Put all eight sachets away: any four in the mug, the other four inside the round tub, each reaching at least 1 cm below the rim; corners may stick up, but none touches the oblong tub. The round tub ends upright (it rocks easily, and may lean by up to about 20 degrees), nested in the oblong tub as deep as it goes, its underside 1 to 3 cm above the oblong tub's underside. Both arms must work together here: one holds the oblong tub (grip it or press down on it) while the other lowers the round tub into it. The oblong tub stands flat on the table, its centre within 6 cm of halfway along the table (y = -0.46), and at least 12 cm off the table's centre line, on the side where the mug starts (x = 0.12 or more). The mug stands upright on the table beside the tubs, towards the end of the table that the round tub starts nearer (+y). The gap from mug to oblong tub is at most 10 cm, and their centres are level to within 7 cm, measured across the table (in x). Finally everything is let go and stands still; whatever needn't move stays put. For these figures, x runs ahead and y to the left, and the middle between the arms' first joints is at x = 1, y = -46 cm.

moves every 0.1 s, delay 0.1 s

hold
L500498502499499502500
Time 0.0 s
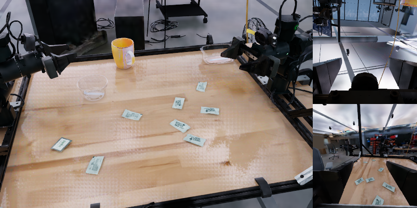C537 R550599439410495457457502590080 L436597451585493553448512585080

L501495503498499504500
L502493505498498505500
L503492507497497507500
L504491510496497508500
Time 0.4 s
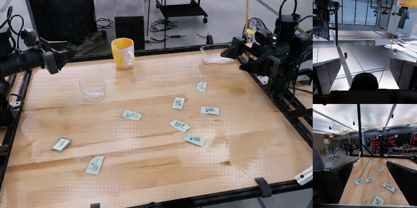C537 R550599439410495457457502590080 L437594453583499556445511583080

L506490512494496510500
L508489514493496510500
L510489517492495511500
L513491520491494512500
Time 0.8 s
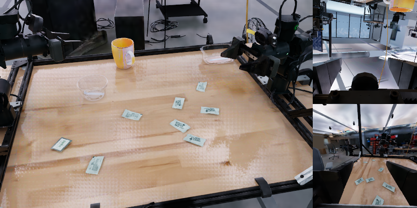C537 R550599439410495457457502590080 L439590459579516560438510578080

L515493523489493512500
L517496527488492512500
L518499530487492512500
L519503533487491512500
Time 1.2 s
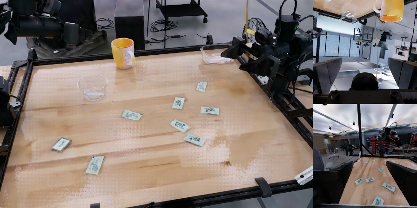C537 R550599439410495457457502590080 L446589469567540563429510569080

L519509536485491512500
L518511539485491511500
L515516541484490510500
L513520541484490509500
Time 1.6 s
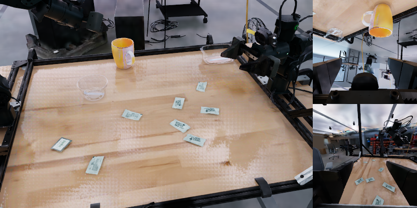C537 R550599439410495457457502590080 L453593483552560560420511558080

L510524542485489508500
L508527541485490508500
L504528539485490507500
L502529535486491506500
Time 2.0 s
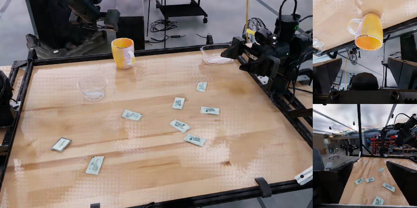C537 R550599439410495457457502590080 L456603499535578552411512543080

L500528531488491505500
L498526529489492504500
L496524524490493503500
L496520518492494503500
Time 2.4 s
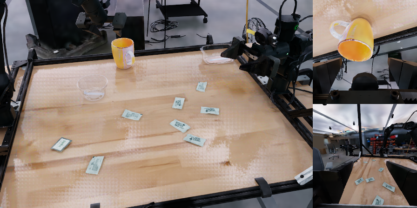C537 R550599439410495457457502590080 L455615513523588541405512528080

L497515513495496502500
L499509507497498501500
L499504503
hold
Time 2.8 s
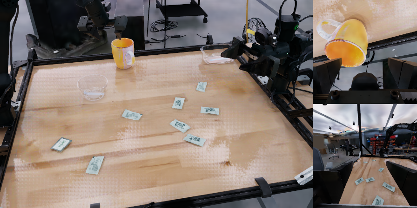C537 R550599439410495457457502590080 L454620516520591537404511524080

hold
hold
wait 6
L500500500500500500479
L500500500500500500479
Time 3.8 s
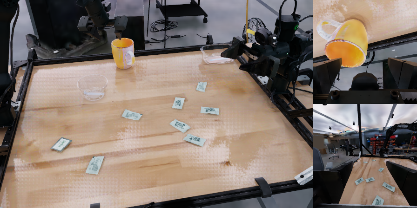C537 R550599439410495457457502590080 L454620516520591537404512524076

L500500500500500500487
hold
hold
hold
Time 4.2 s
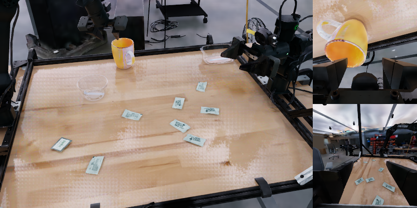C537 R550599439410495457457502590080 L454620516520591537404512524060

hold
L500500500500499500478
L500500500500500500478
L500500500500500500487
hold
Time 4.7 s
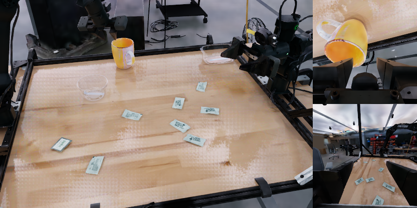C537 R550599439410495457457502590080 L454620516520591537403512523039

hold
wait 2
L500504502500500501500
L501508503500500502500
L501508503
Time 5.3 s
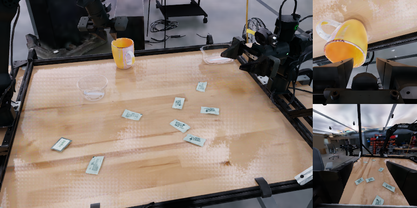C537 R550599439410495457457502590080 L454621517519591537403510523039

L501508503500499502500
L502508504
L501508504501499502500
L501508503
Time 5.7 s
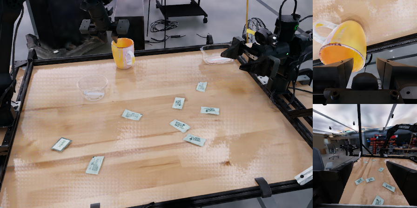C537 R550599439410495457457502590080 L455624518516591537403508523039

L500508503500500502500
L500506503500500502500
L501506503
L501506502500499502500
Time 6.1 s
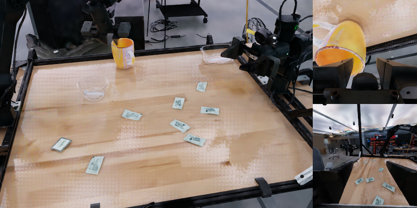C537 R550599439410495457457502590080 L455627519514591538403506522039

L500505502
L501504502
L501504502501500501500
L500503501501500501461
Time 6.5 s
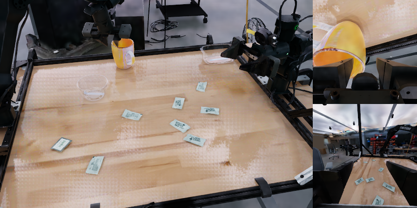C537 R550599439410495457457502590080 L455628520512592538403504522039

L499501500500500501461
L500501499499500500475
L500501500500500500494
L500501500500500500494
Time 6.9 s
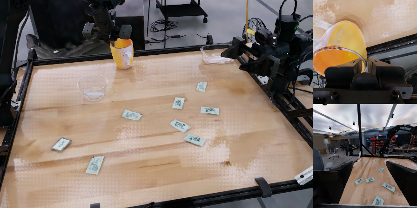C537 R550599439410495457457502590080 L455629520512591539402503522007

L500501499500500500494
L500496499
L499490500
L500491500
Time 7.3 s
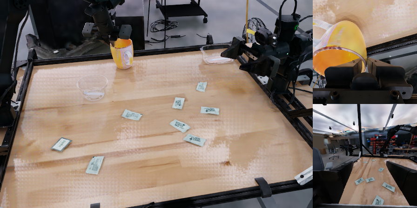C537 R550599439410495457457502590080 L455628520511592538402503522007

L500495501
hold
L501498500
L500498500
hold
L498498496
L494496483
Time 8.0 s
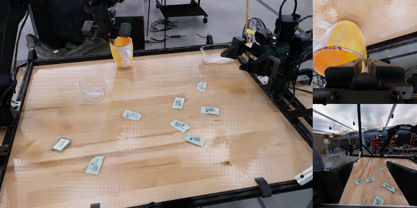C537 R550599439410495457457502590080 L455627519511592538402503522007

L486496469
L481498459
L478500458
L479502463499500500494
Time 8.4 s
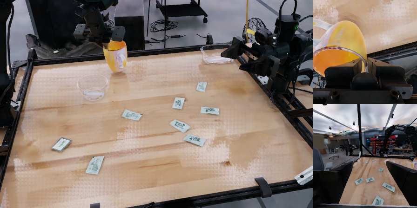C537 R550599439410495457457502590080 L449625507511592538403503522007

L485502476
L494501490
L499499499
L500498501
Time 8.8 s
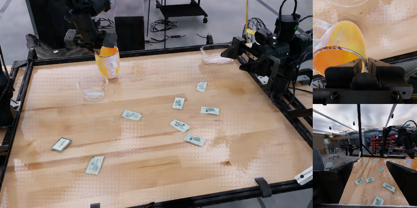C537 R550599439410495457457502590080 L444626498511592538403503522007

L501498501
L501498501
L501498501
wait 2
L500504500
L500508500
L500509500
L500508500
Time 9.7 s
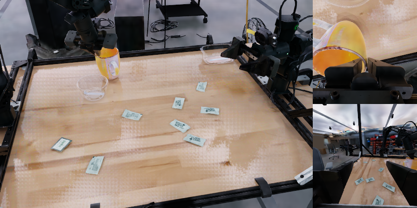C537 R550599439410495457457502590080 L444628498511592538403503522007

L500504500501500500520
L500501500500500500520
L499501500500500500515
hold
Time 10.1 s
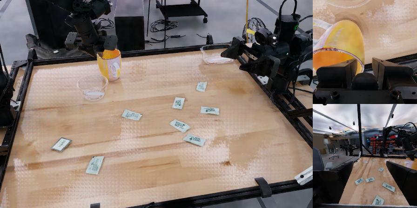C537 R550599439410495457457502590080 L444629499512592538403503522025

L499497498
L498492496
L497483492
L496477489
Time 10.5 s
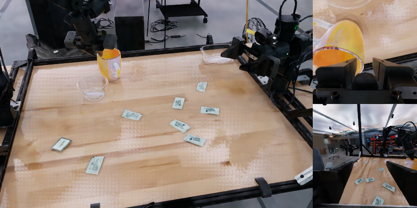C537 R550599439410495457457502590080 L444626497512591539403503523025

L497466493500503502513
L498459497500506503513
L499473500500504502508
L499491500
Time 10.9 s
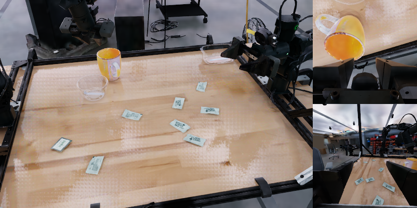C537 R550599439410495457457502590080 L443612495512592538404501528037

L499502499
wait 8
R500500500
R498501503500502497500
R494502507501505494500
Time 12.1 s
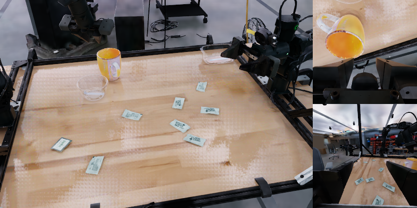C537 R550599439410496457457502590080 L443612495512592538404501527037

R492501510501506491500
R490502514501508489500
R488503518501511487500
R487504521500513484500
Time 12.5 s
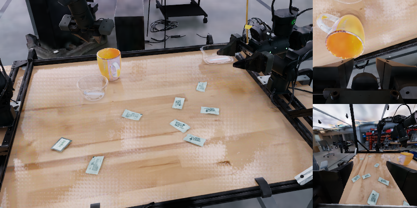C537 R547599443406508466466505594080 L443612495512592538404501527037

R485504524500515482500
R485506527500517480500
R484506530499519480500
R484507533498521479500
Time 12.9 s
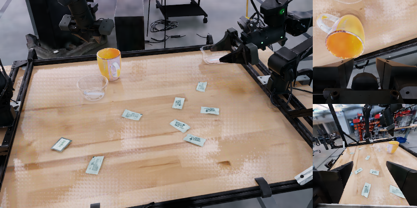C537 R541601453406532486489511599080 L443612495512592538404501527037

R485508535498522478500
R486509539497524477500
R488511541497525477500
R489512542496526477500
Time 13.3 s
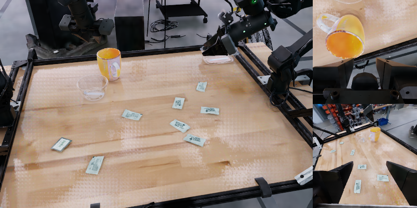C537 R534606470425564516530511595080 L443612495512592538404501527037

R492513544496528478500
R494514546496528478500
R497516546496528478500
R501517546496528479500
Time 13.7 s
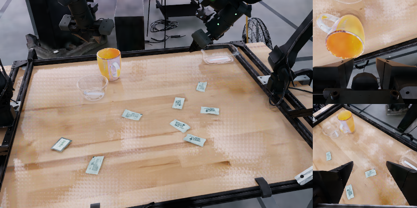C537 R532612488459584535565501576080 L443612495512592538404501527037

R504518545496527480500
R507519544496526481500
R509519542496525481500
R511519540497524482500
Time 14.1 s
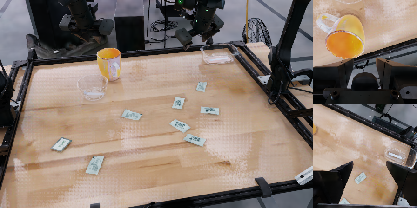C537 R534620505497592538586483548080 L443612495512592538404501527037

R514519536497522483500
R515518532497520485500
R515517528497518486500
R514515524497515488500
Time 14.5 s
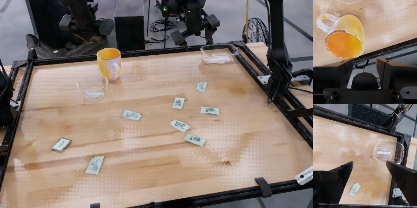C537 R540627519527591531591465524080 L443612495512592538404501527037

R514512520498513490500
R511510516498510492500
R508508511499507494500
R505505507499504497500
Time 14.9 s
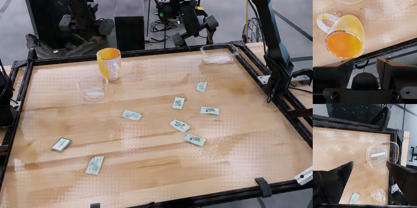C537 R544631525541588523589455512080 L443612495512592538404501527037

R502502503
hold
hold
hold
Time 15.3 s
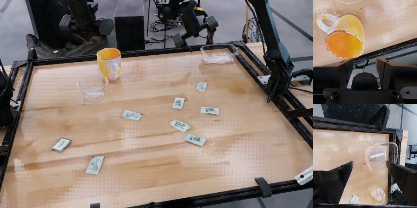C537 R544632526543588523588454511080 L443612495512592538404501527037

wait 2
L501501498500502501500
L504504490501508504500
L505508480501515507500
L506512471502523511500
L506514464503529513500
L504516459503534515500
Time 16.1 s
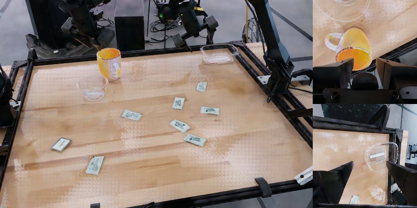C537 R544632526543588523588454511080 L446617484510593536417488554037

L501516457503537516500
L498518455504539517500
L496518456505539516500
L493518460505538516500
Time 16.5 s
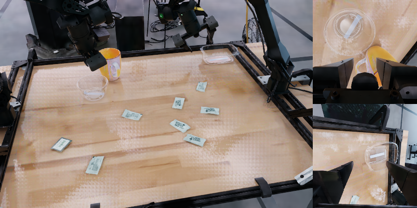C537 R544632526543588523588454511080 L445623466509593535461471587037

L491516464504536515500
L489514469504532514500
L490512476504527511500
L492509483503520508500
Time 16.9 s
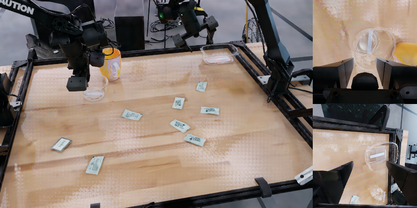C537 R544632526543588523588454511080 L441629454507593536510463593037

L496505490502512505500
L498502496501505502500
hold
hold
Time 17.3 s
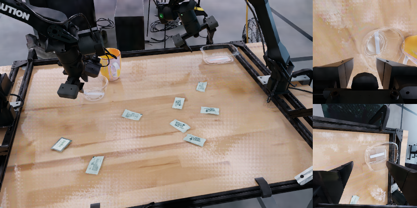C537 R544632526543588523588454511080 L440630451508593537521463590037

hold
hold
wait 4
R500500498500498500479 L501504502
R499499498501496500479 L502509505
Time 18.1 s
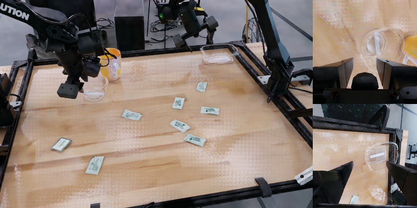C537 R545632526543588523588454511073 L440631451508593537520462590037

R499499497501495500465 L502513505
R500500497500495500476 L502514505
R501500498500497500486 L501509502
R503505501 L501509503
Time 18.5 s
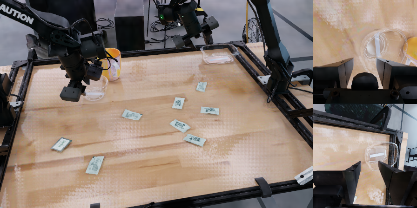C537 R545632525541587525587454517039 L441635453508593537520462590037

R504510504 L501511504
R504508503 L500509503
R504508503 L500504501
R505510503
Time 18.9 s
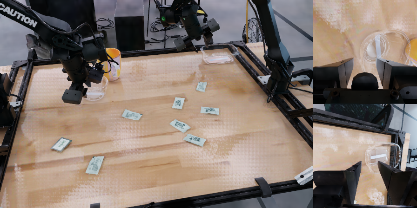C537 R546635526541587526587454516038 L441638455508593537520462590037

R505507502
R504508503 L500500500500500500462
R505511504 L500500500500500500462
R504508502 L500501500500500500475
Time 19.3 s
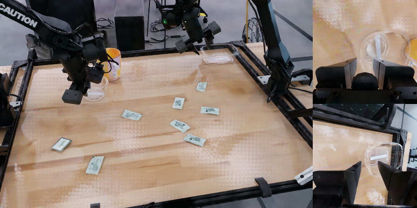C537 R548639527541587526587454516038 L441638455508593537520462590008

R502503502500501500461 L500500500500500500493
R500499500500500500461 L500500500500500500493
R500500500500500500474 L499500500500500500493
R500500500500500500492 L500500499
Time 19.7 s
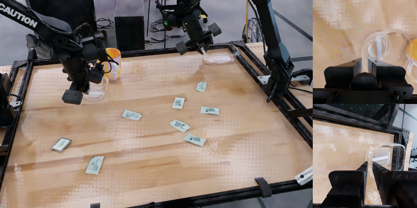C537 R548640527541587526587454516009 L441638455508593537520462590008

R500500500500500500492 L500494500
R501500500500500500492 L500488500
L500490500
R500498500 L500490500499501500493
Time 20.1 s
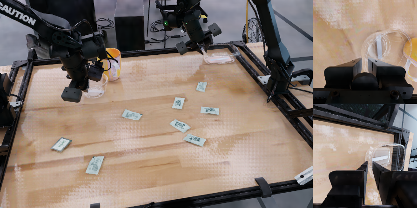C537 R548640527541587525587454516009 L441635455508593537520462590008

R500497500 L500488500499502500493
R500496500 L500484500500503500493
R500495500 L500485500
R500495500 L500485500499503500493
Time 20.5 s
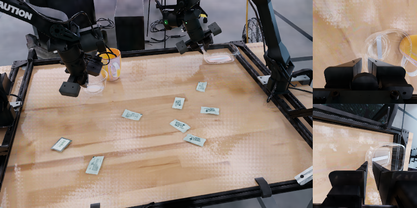C537 R548638527541588526587454516009 L441630454509593536523463590008

R500495500 L500485500
R500496500 L500484499499503500493
R500497500 L501490499
R500478500499497500492 L503475501499508501493
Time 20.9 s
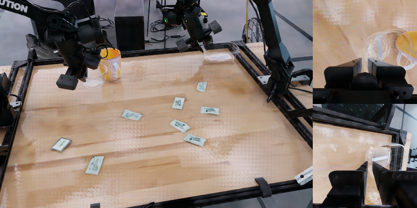C537 R548637527541588526587454516009 L441625454510593534526464590008

R501459500498494501492 L505457502498515502493
R500450500497489502492 L518451508498519501493
R501453500495486502492 L528457513498520501493
R500474499497491501492 L522475510499512500493
